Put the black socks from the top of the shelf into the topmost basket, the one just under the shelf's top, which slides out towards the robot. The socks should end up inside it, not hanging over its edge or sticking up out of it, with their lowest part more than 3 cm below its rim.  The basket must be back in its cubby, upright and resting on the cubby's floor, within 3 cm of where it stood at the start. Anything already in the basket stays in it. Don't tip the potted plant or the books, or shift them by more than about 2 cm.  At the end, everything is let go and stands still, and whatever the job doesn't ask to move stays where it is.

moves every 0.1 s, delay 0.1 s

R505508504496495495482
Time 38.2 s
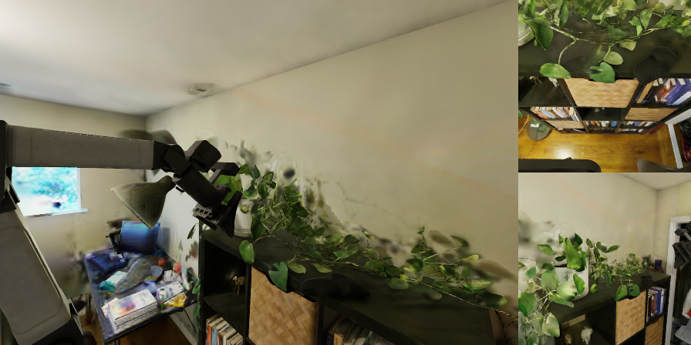C504 R477553392555567550570495429074

R509516509492490489482
R515530512488488488494
R514548511483488490507
R515555511482489491500
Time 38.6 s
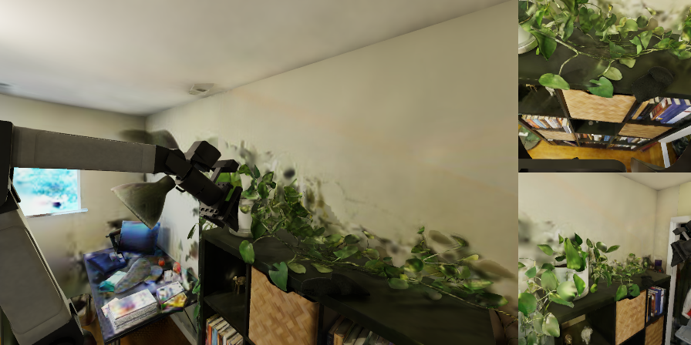C504 R482553397559560554574486434057

R515556511482489492500
R516554511482489491500
R516554511482489491500
R515556511482489491500
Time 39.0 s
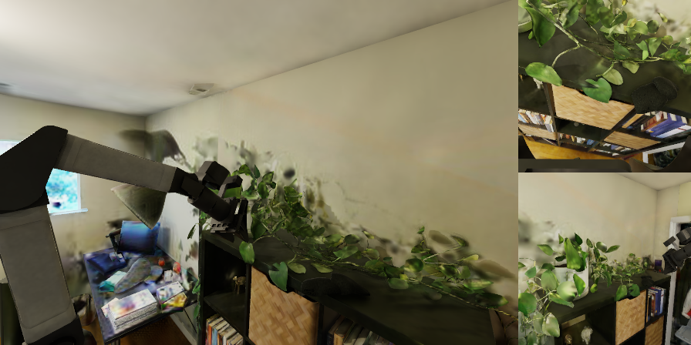C504 R489565403561558554577471444055

R514556511482488491500
R514556510482488491500
R513556510482488491500
R513557510482488491500
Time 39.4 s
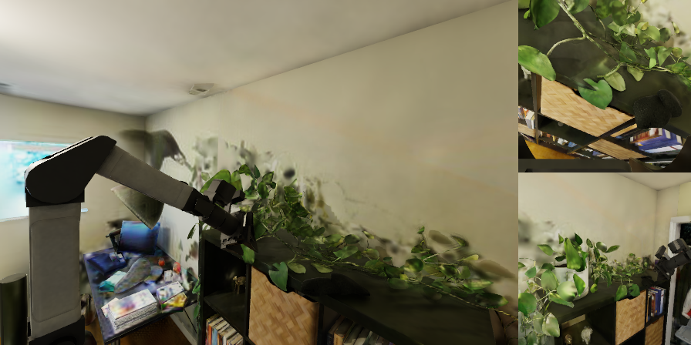C504 R497577409563556554578456455055

R512557510482489491500
R512557510482489491500
R511557509482488491500
R512555510482488490500
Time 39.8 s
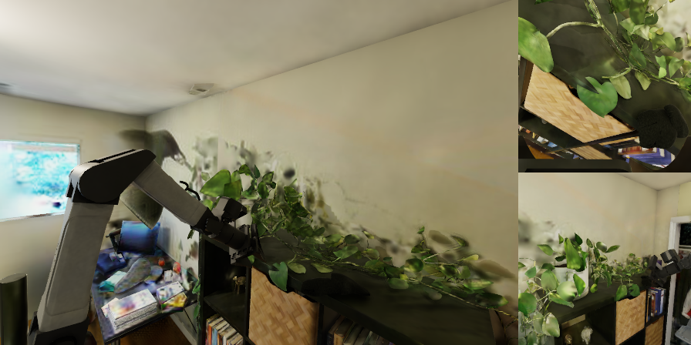C504 R504589415564554555576443468055

R513553511483488490500
R514550514484488489500
R516545517485488489500
R517542518485487487500
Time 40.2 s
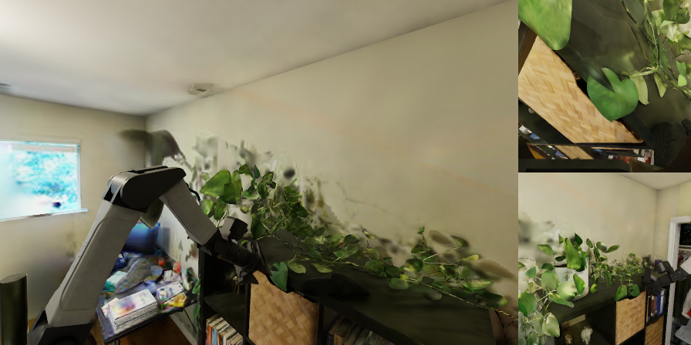C504 R510604419564554555572432484055

R517541518485487487500
R513539515485488488500
R510537513485488489500
R508532511486488489500
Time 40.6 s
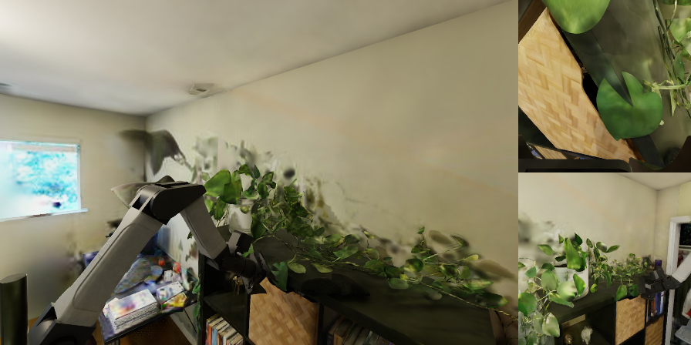C504 R517615424564552557563423498055

R507528510487488489500
R502523506489490492500
R501522505489490492500
R501521505489490492500
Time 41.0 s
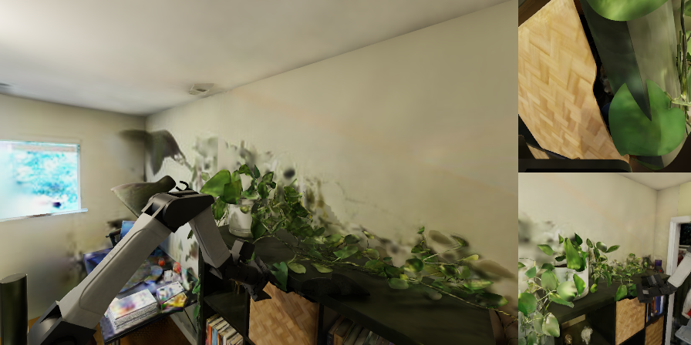C504 R521619427565550558554417511055

R501522505489490492500
R499524504489490493500
R498521502491493496500
R498521502490492495500
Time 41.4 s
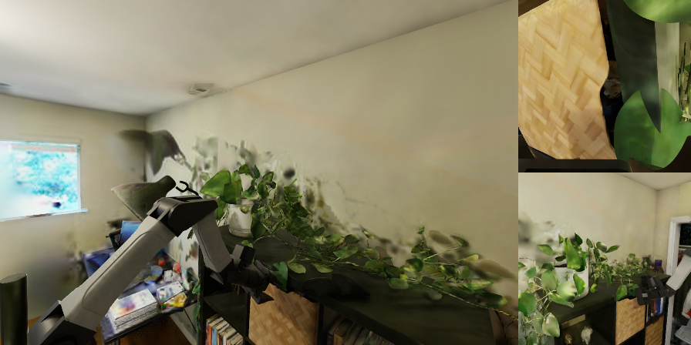C504 R523622428565548559546414520055

R499520503490490493500
R499522503488488491500
R497522501489490494500
R496520499492493497500
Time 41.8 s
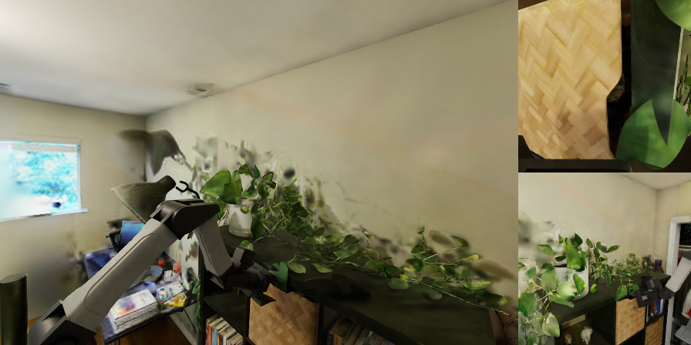C504 R524623430564547561537412529055

R496516499495496498500
R496515499496497500500
R496518497495498501500
R496519497495498501500
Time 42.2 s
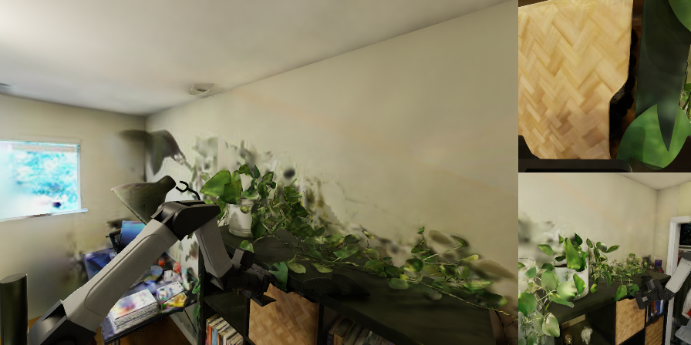C504 R524623430563546562533411532055

R496517497496498502500
R497511498498499501500
R498503500
hold
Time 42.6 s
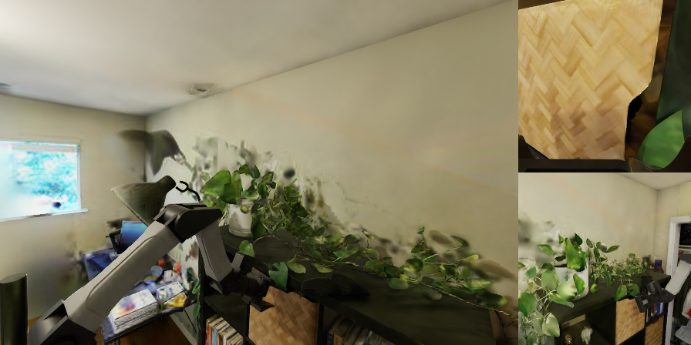C504 R523628429562549561534413536055

hold
hold
R502497505
R504494511
R507494513499500501500
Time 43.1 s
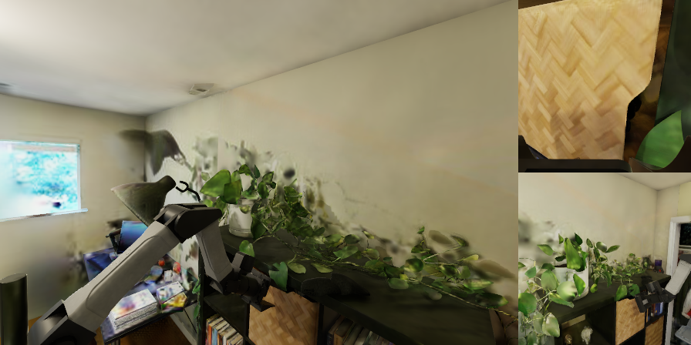C504 R523627430562549561534413536055

R508495513
R507500512499500502500
R506505510498500502500
R505509509497500503500
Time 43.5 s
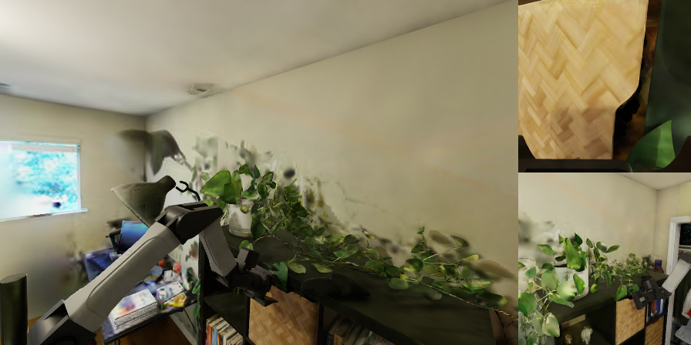C504 R526626433561551560535414537055

R505510509496500504500
R505511508496500504500
R505510508497500504500
R504511506497500504500
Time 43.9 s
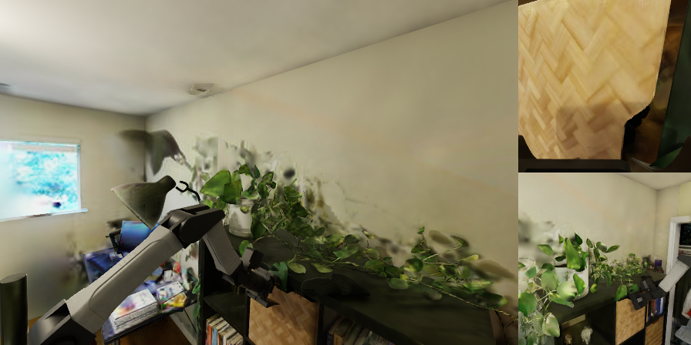C504 R528630435559557557538418542055

R503514508497499505500
R499516509496497509500
R497519508493496514500
R496519508492495517491
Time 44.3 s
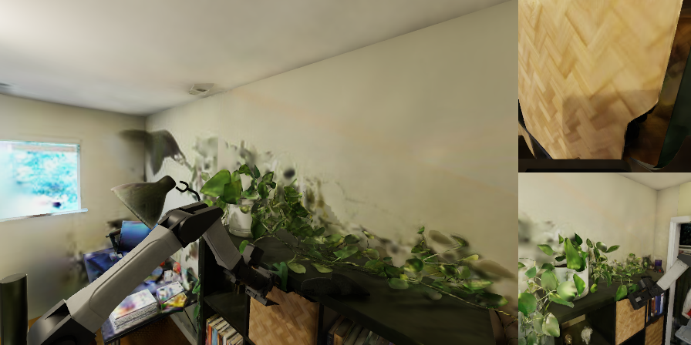C504 R528630434561561550541421546055

R497520509492495518492
R496521508492495518489
R500500500500500500492
R500500500500500500494
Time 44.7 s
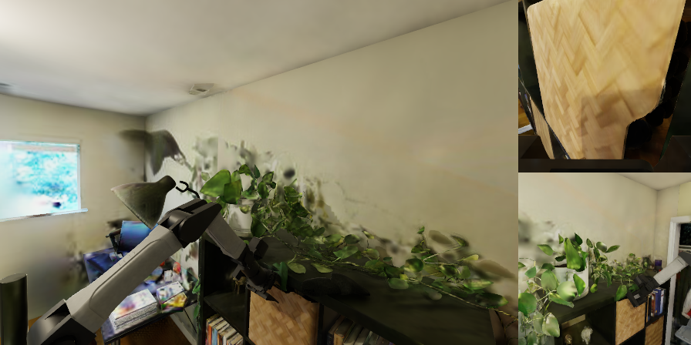C504 R527629433554573542550433555034

R497513495497500501510
R503507502496499503500
R503508502
R502509501
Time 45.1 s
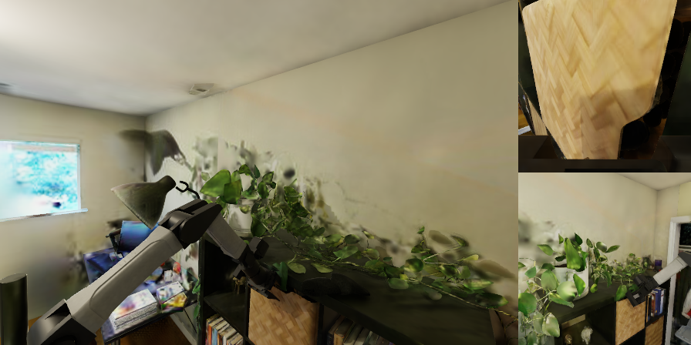C504 R527629433554574541550433555034

R502509501
R502509501
R499509503507497498512
R496509504514494496512
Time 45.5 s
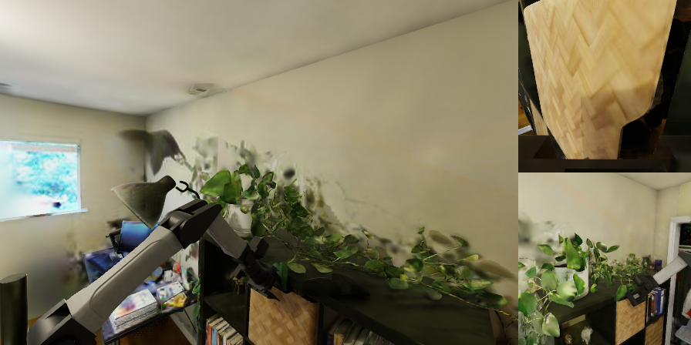C504 R527629433554573542550432554035

R496512503516493494518
R498508503513495493507
R498508499506497496505
R499508499
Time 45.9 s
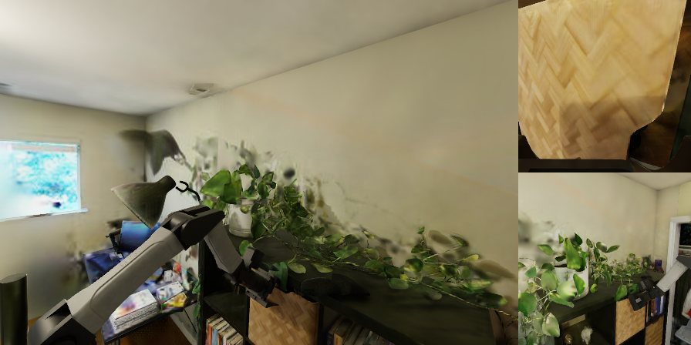C504 R528632436558559556540419543053

R500510499
R500511498
R502510500
R504510501498500502500
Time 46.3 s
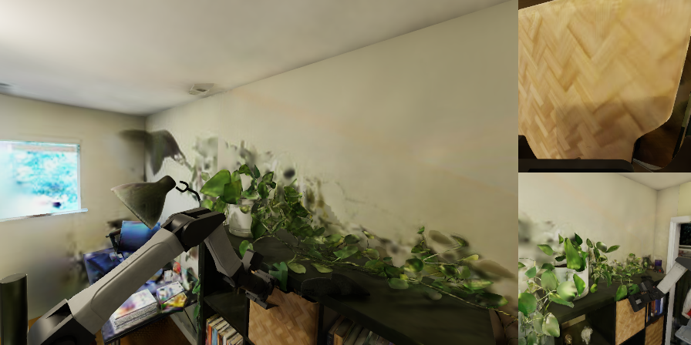C504 R528633437558558557539418543053

R503509500
R502507498
R501507497
R501506497
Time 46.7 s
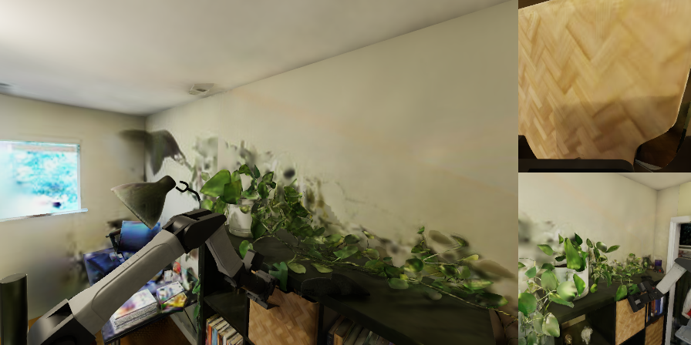C504 R528634438558558557539419544053

R500506497
R500506496
R500505496
R500505496
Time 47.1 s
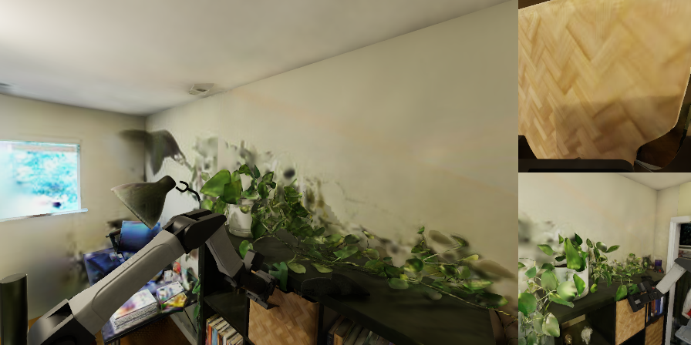C504 R528634438557559557539419544053

R500505497
R500505496
R500504497
R500504497
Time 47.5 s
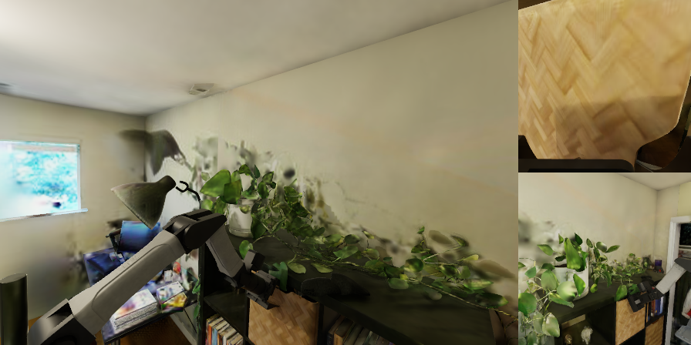C504 R528635438557559558539419544054

R500504497
R500504497
R500504497
R500504497
R500504497
R499504498
R499503498
R499503498
R499503498
R499503498
R499503498
R499503498
R499503498
R499503498
R497503495495501506500
R495503492491501510500
R494500491488501513490
R492498491487501514490
R493500490486500514488
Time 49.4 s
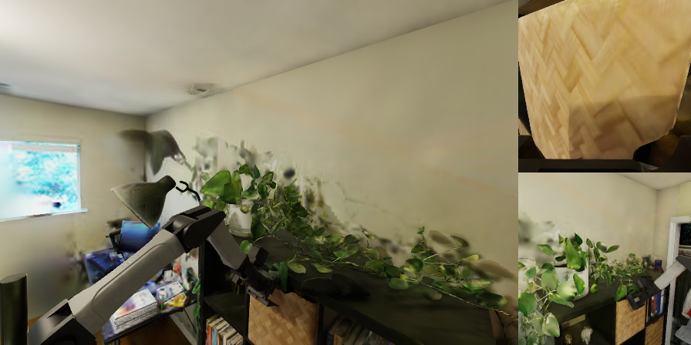C504 R527635436551570550548429551046

R493502491486500514493
R496500495488500512473
R496502497489500511482
R496501497491500509472
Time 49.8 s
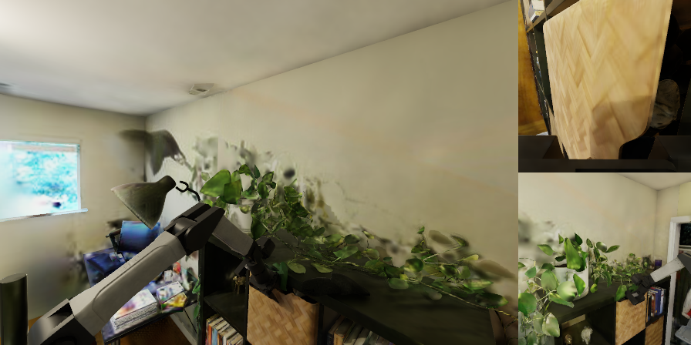C504 R525633434539584538558446561024

R495501497493500508481
R496499498495500506483
R496496498496500504484
R494491497497500504485
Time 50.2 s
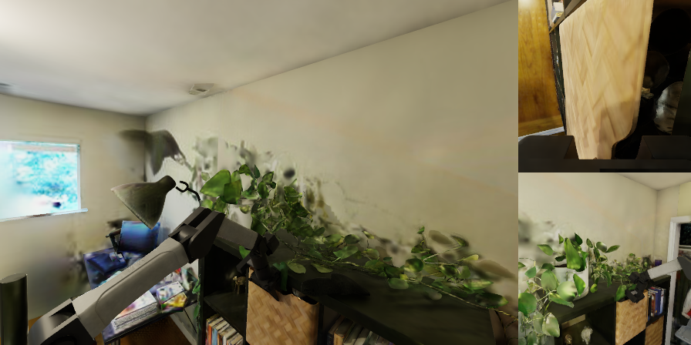C504 R524632432531590530562457566015

R493486495497500504486
R491481493498500503490
R491475494499501502490
R488471492498501502490
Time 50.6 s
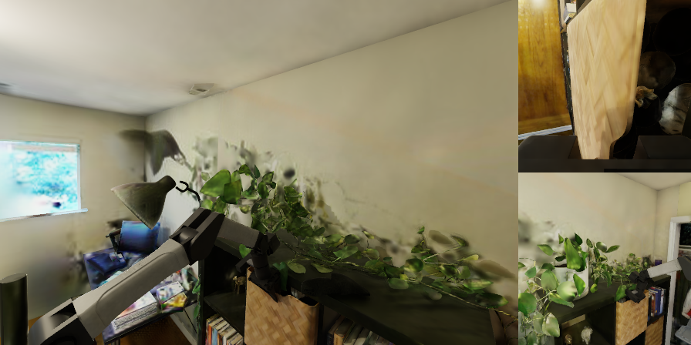C504 R522632430527593526563463568013

R486466489498501503490
R485463490498501503490
R487460492499501502490
R489459494500501501490
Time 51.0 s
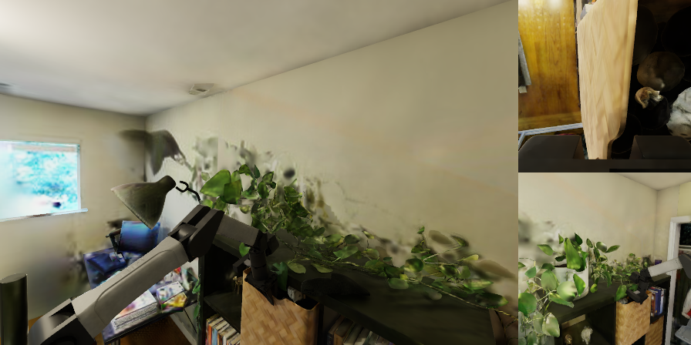C504 R518631424521596519565472571010

R489459495501502500491
R488459495501502500492
R488459494501502500492
R488459494501502500493
